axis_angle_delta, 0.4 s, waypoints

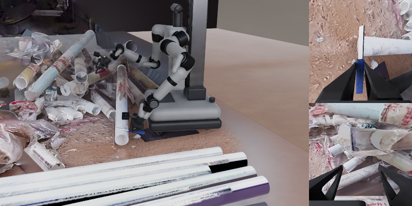R 592 -277 349, 74 -12 -66, 2 -98 21, 89. L 360 352 129, 48 -39 -78, -4 -90 43, 19. Base. Camera 406 2010 901, -10 -93 -34, -99 11 0

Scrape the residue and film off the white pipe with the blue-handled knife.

right position: 0.0 0.0 0.0
left position: -0.7 1.1 2.8; rotation: 0.99 -0.08 0.12 3.1; gripper: 0.0
base: 0.0 0.0 0.0
